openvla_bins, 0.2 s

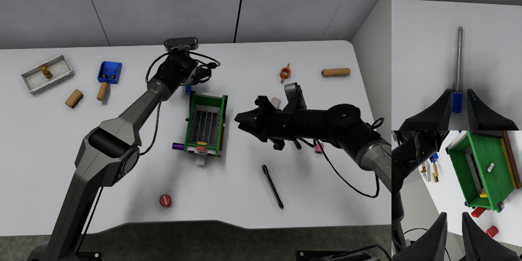R 108 -21 720, -74 -11 66, 42 69 59, 17. L -24 -156 937, 8 -4 100, 99 -6 -8, 18. Camera 853, -1 -40 -92

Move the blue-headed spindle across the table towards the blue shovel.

128 128 128 128 128 128 44 129 127 140 128 129 130 44
